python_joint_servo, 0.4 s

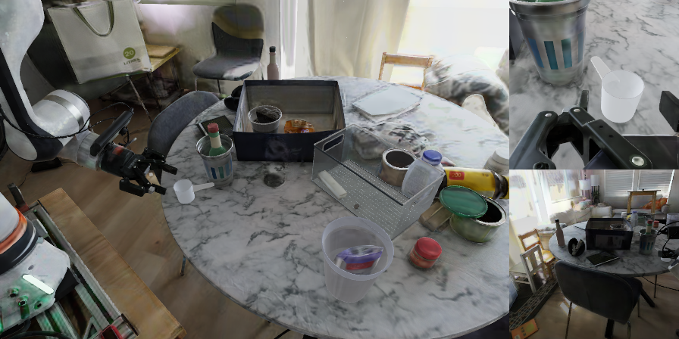R joints 12 17 21 -161 -90 108 -4, 338 -25 57, 49 -77 -41, -84 -54 1, 72. Camera 115 -583 577, 51 54 -67, 68 -73 -7
arm.servo_j([0.205, 0.296, 0.361, -2.806, -1.577, 1.885, -0.061])
arm.gripper.move(0.072)

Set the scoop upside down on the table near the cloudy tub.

arm.servo_j([0.149, 0.424, 0.272, -2.746, -1.732, 1.894, 0.002])
